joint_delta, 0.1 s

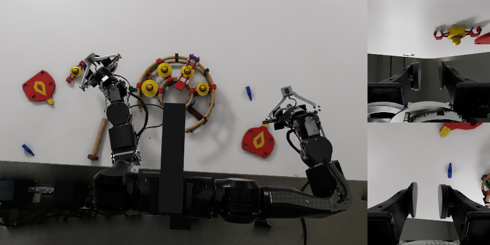R joints 7 67 -22 100 66 3 -53, 288 -307 150, 45 11 -89, -26 97 -1, 31. L joints -22 -2 -13 62 1 29 20, 421 330 80, 60 64 -48, -73 69 2, 30. Camera 10 -17 1560, 15 1 -99, 7 -100 0

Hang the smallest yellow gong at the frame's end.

R500500500500500500500501 L485492421439490507454502
